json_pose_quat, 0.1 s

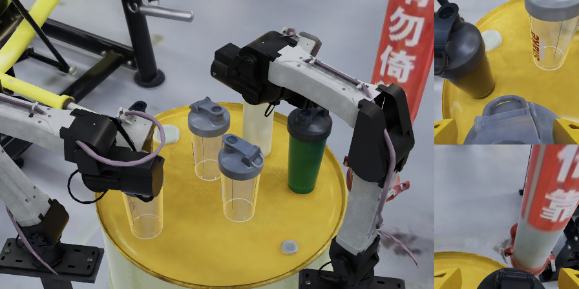R 279 -187 306, 75 -53 -40, -55 -83 7, 60. L 120 129 211, 83 -14 -54, -24 -96 -13, 58. Camera -702 -127 1043, 72 9 -69, 12 -99 0
{"right": {"position": [0.279, -0.187, 0.306], "rotation": [0.186, 0.807, -0.224, 0.514], "gripper": 0.060}, "left": {"position": [0.120, 0.129, 0.211], "rotation": [0.001, 0.865, -0.140, 0.481], "gripper": 0.058}}

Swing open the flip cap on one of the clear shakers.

{"right": {"position": [0.280, -0.187, 0.306]}, "left": {"position": [0.124, 0.130, 0.220], "rotation": [0.015, 0.849, -0.129, 0.513], "gripper": 0.060}}
